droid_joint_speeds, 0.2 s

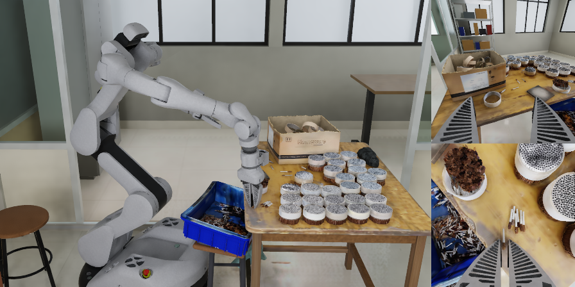R joints 33 -28 -105 -54 34 -40 57, 629 -210 16, 6 12 -99, 93 -36 1, 13. L joints 128 -4 -9 -164 -5 17 -5, 336 269 183, 93 2 -38, 2 -100 -1, 119. Camera 1021 -1732 843, -32 88 -34, 94 34 0

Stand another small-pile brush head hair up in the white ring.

[-0.01, 0.01, 0.01, 0.01, -0.01, 0.00, 0.00, 0.88, 0.00, 0.00, 0.00, 0.00, 0.00, 0.00, 0.00, 0.01]
